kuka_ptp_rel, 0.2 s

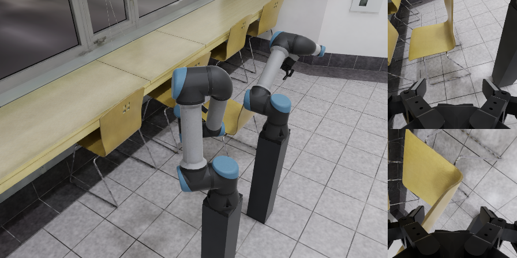R joints -267 -32 57 -84 -70 -34, 257 -972 -5, 33 49 -81, -76 -38 -53, 85. L joints -227 -75 142 -197 -118 49, 338 -36 122, 4 -73 -69, -95 18 -24, 85. Camera -466 1230 1249, 44 -65 -62, -83 -56 0

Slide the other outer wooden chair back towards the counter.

R: PTP_REL {A1 1.80, A2 0.03, A3 -4.25, A4 8.06, A5 -3.22, A6 7.73}
R: GRIP(85.0)
L: GRIP(85.0)
